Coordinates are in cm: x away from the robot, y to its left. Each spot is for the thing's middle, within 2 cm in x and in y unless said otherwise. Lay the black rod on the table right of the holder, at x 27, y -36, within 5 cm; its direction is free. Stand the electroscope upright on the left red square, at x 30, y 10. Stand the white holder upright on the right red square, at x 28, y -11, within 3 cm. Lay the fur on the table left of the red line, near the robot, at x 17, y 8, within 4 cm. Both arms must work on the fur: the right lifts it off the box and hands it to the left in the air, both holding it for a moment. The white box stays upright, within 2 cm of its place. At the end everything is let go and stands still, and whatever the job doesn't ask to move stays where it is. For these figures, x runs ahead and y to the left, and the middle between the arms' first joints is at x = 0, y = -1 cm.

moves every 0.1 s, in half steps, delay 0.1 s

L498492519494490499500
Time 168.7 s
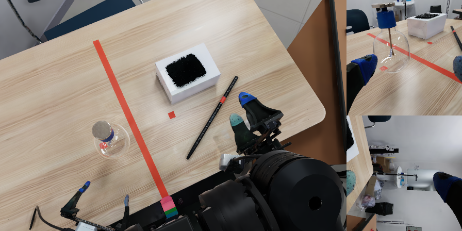C573 R534653306453509588498400509094e563624210 L462693264533492594594507468094e456649194

L496484538486478498500
L494466565477460494500
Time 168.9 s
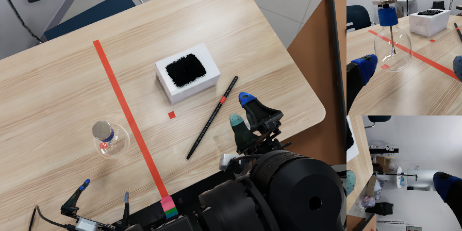C573 R534653306453509588498400509094e563624210 L461693267529497596596507472094e457648193

L497460587468446492500
L502456572478454490500
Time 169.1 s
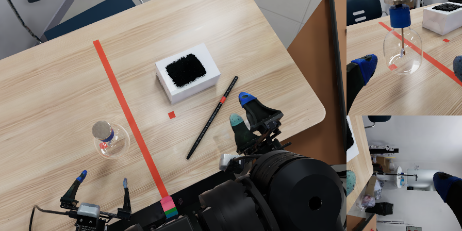C573 R534653306453509588498400509094e563624210 L460691275513508599599505486094e461647190

L503462550487466490500
L500484524492482494500
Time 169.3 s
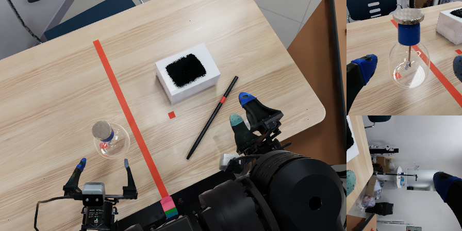C573 R534653306453509588498400509094e563624210 L460686282499515599600503501094e468647189

L505488509500494496500
hold
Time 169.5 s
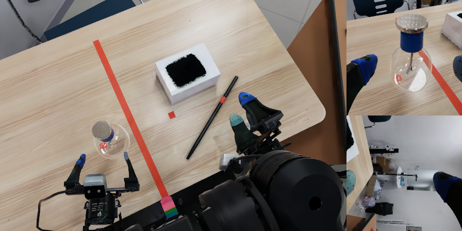C573 R534653306453509588498400509094e563624210 L461685284495517598600501505094e470647189

hold
hold
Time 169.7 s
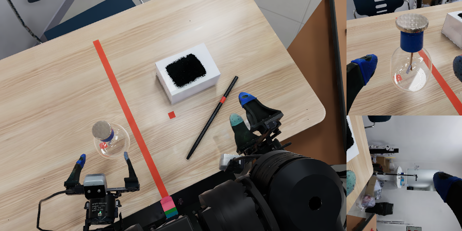C573 R534653306453509588498400509094e563624210 L461685284494517598600501506094e470647189

hold
hold
hold
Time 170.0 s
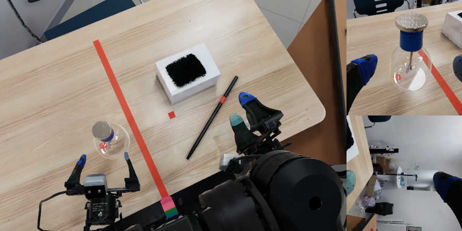C573 R534653306453509588498400509094e563624210 L461685284494517598600501506094e470647189

hold
L497504516500500500482
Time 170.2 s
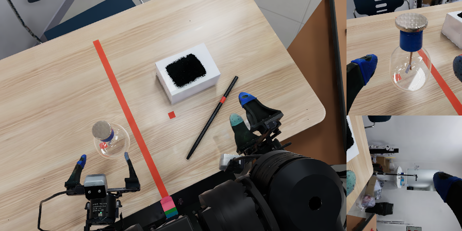C573 R534653306453509588498400509094e563624210 L461685284494517598600501506094e471647189

L494508532500500500482
L489508557502500501490
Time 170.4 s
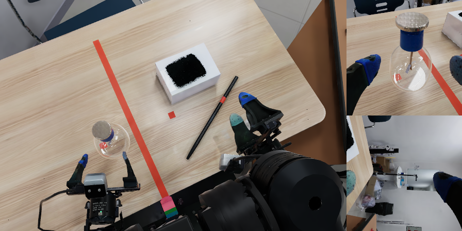C573 R534653306453509588498400509094e563624210 L460686285494518598600501506081e471648190

L489508572
L492502560
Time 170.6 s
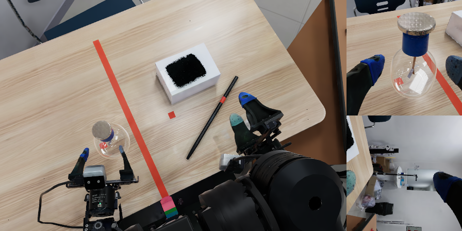C573 R534653306453509588498400509094e563624210 L459687290493518598600501507076e470651194

L496496542
L499498522
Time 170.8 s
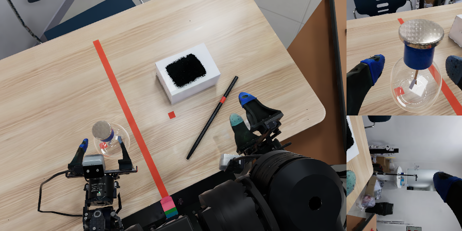C573 R534653306453509588498400509094e563624210 L458687295492517598600501508076e470653198

L502498510
L502498505
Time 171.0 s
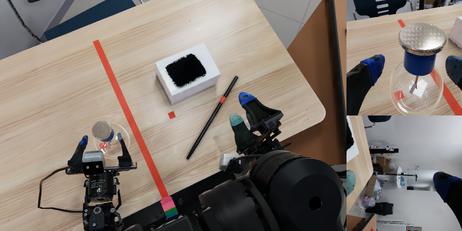C573 R534653306453509588498400509094e563624210 L458687297492517598600501508076e470654200

L503500504
L503498504
L503498504
L503498504
L503498504
L503498504
L500498504
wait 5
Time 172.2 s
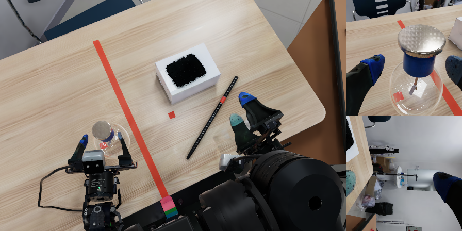C573 R534653306453509588498400509094e563624210 L458687297493517598600501507076e470654200

hold
hold
L501500498500500500460
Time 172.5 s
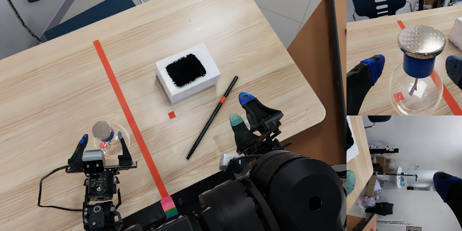C573 R534653306453509588498400509094e563624210 L458687297493517598600501507076e470654200

L500500500500500500460
L500500500500500500460
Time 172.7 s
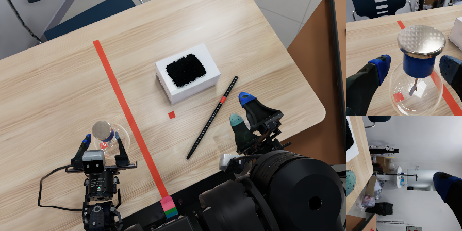C573 R534653306453509588498400509094e563624210 L458687297493517598600501507052e470654200

L498500499500500500460
L498500499500500500461
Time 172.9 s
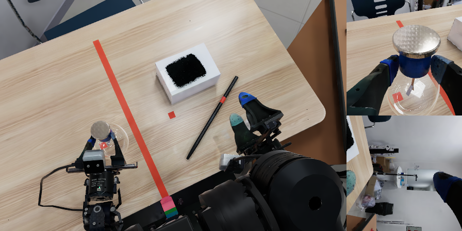C573 R534653306453509588498400509094e563624210 L459687297494517598600501506039e470654200

L498500499500498500461
L498500499500498500461
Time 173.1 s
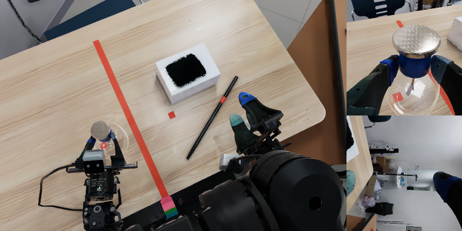C573 R534653306453509588498400509094e563624210 L459687297494517598600500506039e470654200

L498492499
L498480499
L475474502
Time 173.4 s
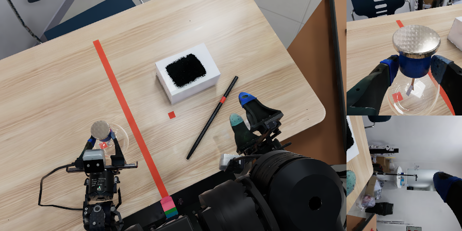C573 R534653306453509588498400509094e563624210 L459687297494518598600500506039e470654200

L450470503
L448494502
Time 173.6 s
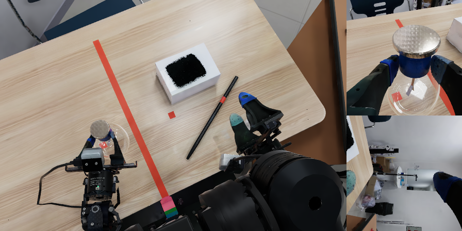C573 R534653306453509588498400509094e563624210 L457686297494520598600499506039e469654199

L462512506505500504490
L482516505
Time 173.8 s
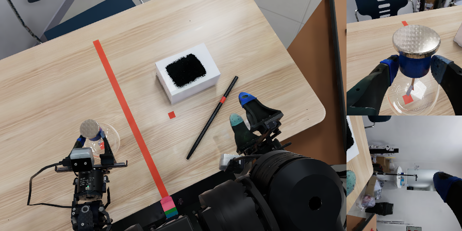C573 R534653306453509588498400509094e563624210 L452686298493519598600500507039e467654200

L489506504
L494504499
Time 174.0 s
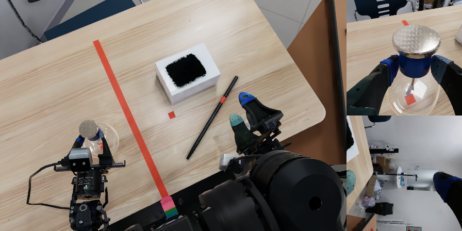C573 R534653306453509588498400509094e563624210 L451687298494517598600500506039e466655201

L496502498
L496502498
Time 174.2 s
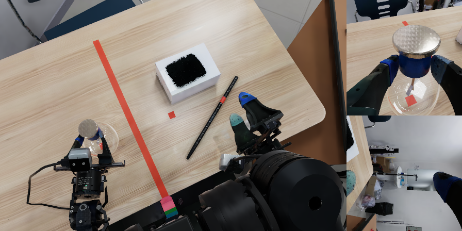C573 R534653306453509588498400509094e563624210 L451687298494517598600500506039e466655202

L496502498
L496502498
L496502498
L496502498
L496502498
L496502498
L496502498
hold
R501508503494508508470 L498502499500498500540
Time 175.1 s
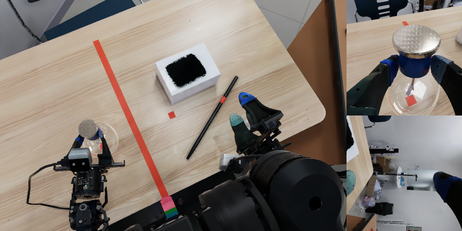C573 R534653306453509588498400509094e563624210 L451687298494517598600500506039e466655202

R499514506488516516470 L498502499500498500540
R498526510479532530483 L500500500500500500540
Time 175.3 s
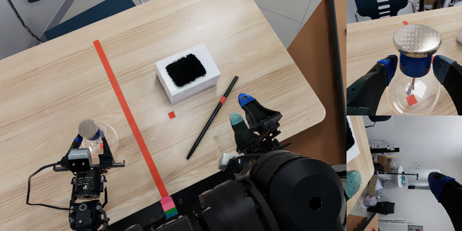C573 R534653306456510589501401512074e562624210 L451688298494517598600500506055e466655202

R498536514473542543500e485516500 L500496500500500500528
R497538516471546548500e489520506 L501494487500500500514
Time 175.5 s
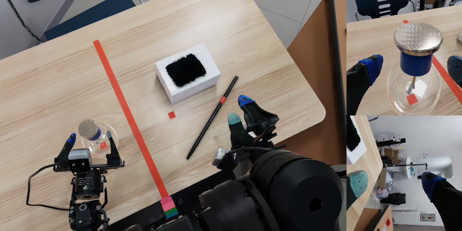C573 R535657307467513594515403519065e559626210 L451688298494518598600501506084e466655201

R493540515469544547500 L503492475502500501505
R493540515469546547500 L507488446
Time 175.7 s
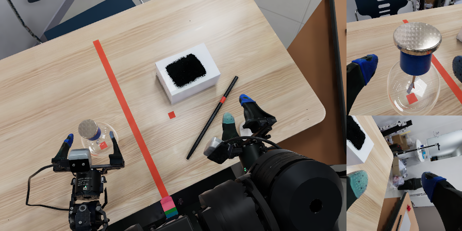C573 R535662309480520596535410526065e558628210 L451688297494518598600501506093e466654200

R492538516471546548500e475538517 L509484425
R492538516471546548500e492544527 L522472409483516499500
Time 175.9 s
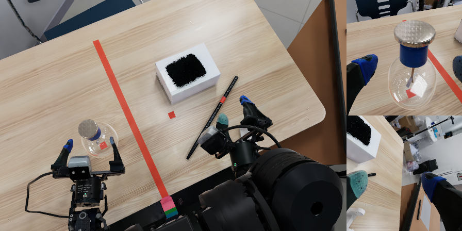C573 R535667310493529595554421528065e553631211 L452686292494516598600501506093e466652196

R492536518471546548500 L533464405465532499500
R492534518472546546500 L531462424468532503500
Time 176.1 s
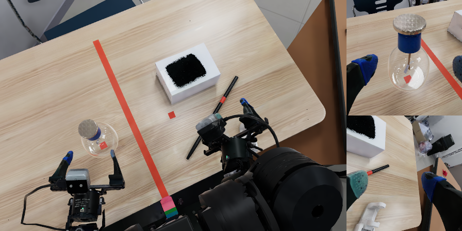C573 R535672311504540591571435526065e552636213 L453683284500524597600500500093e464646188

R492534518472546546500e483554547 L527470442477524502500
R492536518472546546500e483554556 L517486468487512500500
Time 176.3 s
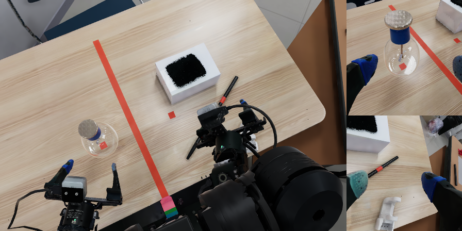C573 R535676312512552585585450519065e549641217 L456679277510534594599501490093e460639182

R491536520472544546500 L509494486496504500500
R493540519472546546500 L504498497
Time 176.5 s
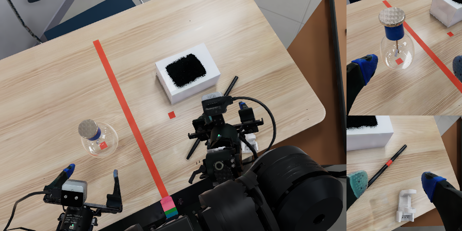C573 R534680313515563576594467509065e547646223 L457678275512537592599501486093e459636180

R498538519472548546500e476542566 L503496499
R494540517470548546500e477536569 L503496499
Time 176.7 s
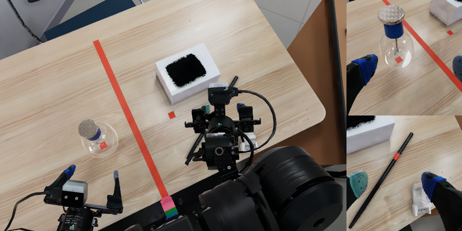C573 R533685314515574565599484495065e544651229 L457678274513538592599500486093e459636180

R496540518471546544500 L503496499
R496540518471546544500 L503496499
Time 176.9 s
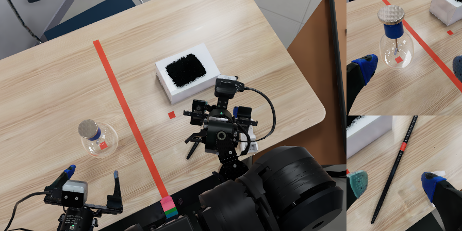C573 R532689315513583554598499479065e541654235 L457678274513538592599500486093e459636180

R497540516471548544500 L503496499
R494530513477536536500e493512552
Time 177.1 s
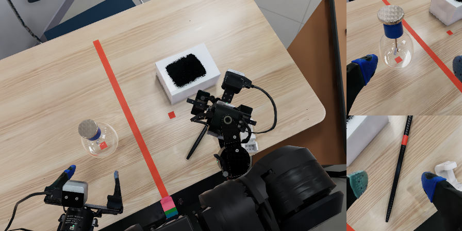C573 R532693317508590543592510463065e538656241 L457678274513538592599500486093e459636180

R498522510483524523500e505508537
R502510505491510509500
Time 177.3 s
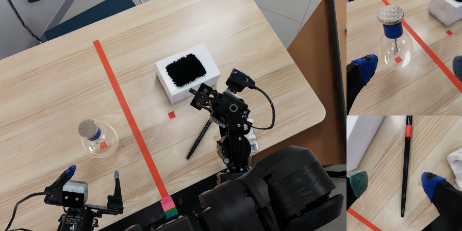C573 R530696317501594535585518451065e536657246 L457678274513538592599500486093e459636180

R500502504
hold
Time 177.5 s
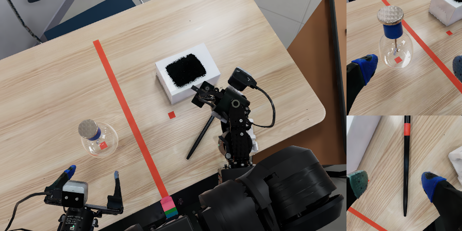C573 R531697318499594533584518449065e537657248 L457678274513538592599500486093e459636180

hold
hold
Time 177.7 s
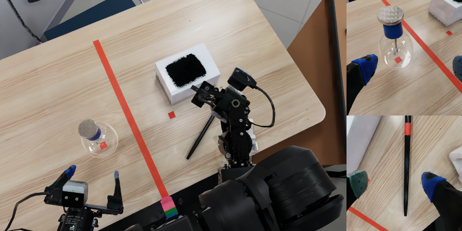C573 R530697318499595533584519448065e537657248 L457678274513537592599500486093e459635180

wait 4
R501518498500500500475
R502536496500500500475
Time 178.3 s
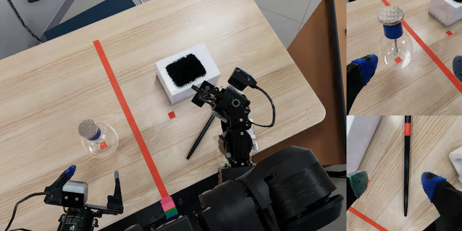C573 R531697318499594533583519448059e537657248 L457678274513537592599500486093e459635180

R502568492500500500487
R502594486
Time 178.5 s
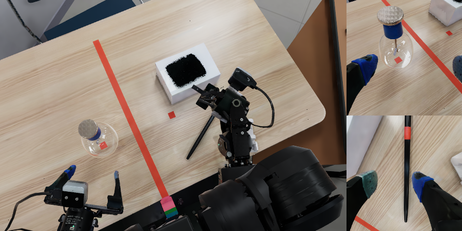C573 R531701320500594535583520448041e536657247 L457678274513537592599500486093e459635180

R499590479
R499572484e513502501
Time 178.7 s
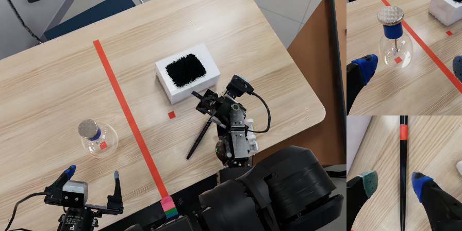C573 R532710319500594535583520448041e536657246 L457678274513537592599500486093e459635180

R497542492e520502505
R502524492
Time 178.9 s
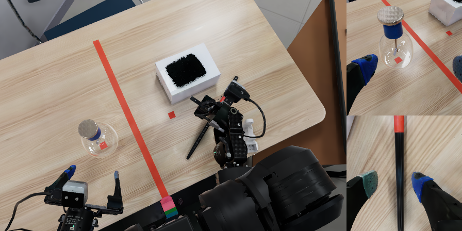C573 R531716317498594534583520448041e536657246 L457678274513537592599500486093e459635180

R502510496
R497506496
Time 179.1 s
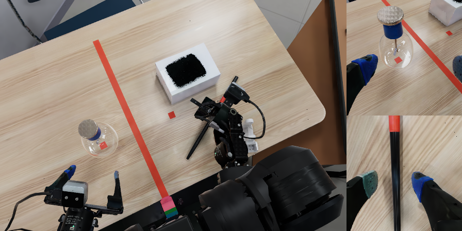C573 R531718317499594534583520447041e537657247 L457678274513537592599500486093e459635180

hold
R499502497
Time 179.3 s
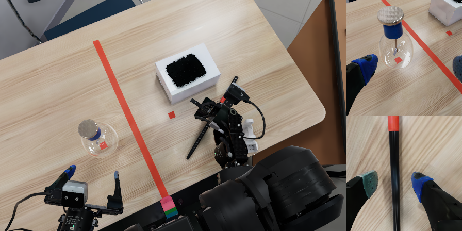C573 R531718317499594534583520447041e537657247 L457678274513537592599500486093e459635180

R500502496
R499502497
R499502497
hold
hold
R497502496
R499502497
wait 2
R499506497498498499460
R499508497498498499460
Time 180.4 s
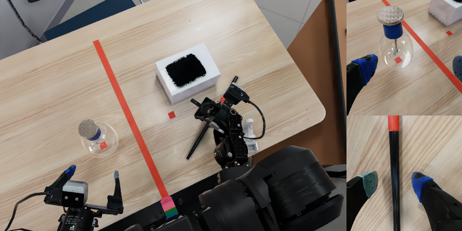C573 R531718317499594533583519447033e537657247 L457678274513537592599500486093e459635180

R496506498500498500475
R495504497500498500490
